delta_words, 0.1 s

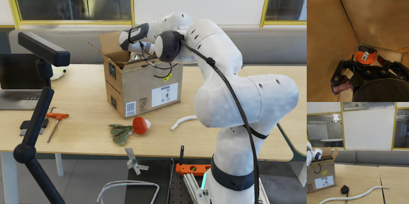R -113 667 1135, -19 85 -50, -74 21 64, 88. Camera 728, 0 51 86, 100 0 0

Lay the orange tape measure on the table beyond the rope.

R left 1 down 1 away 2 cw 2 tipleft 1
